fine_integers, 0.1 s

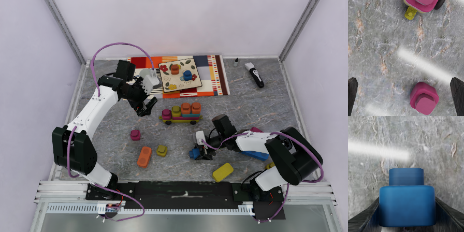R 161 -59 22, -16 85 -51, 98 18 0, 41. L 331 162 161, 29 -49 -82, -86 -50 0, 83. Camera -167 8 951, 49 3 -87, 1 -100 -3
16072,-5858,2161,-14204,-16999,-8089,4117,33142,16164,16139,23769,-13706,7513,8331

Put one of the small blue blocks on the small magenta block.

16255,-6058,2657,-14267,-16957,-8126,2410,32840,13222,18940,22885,-12221,7600,8362
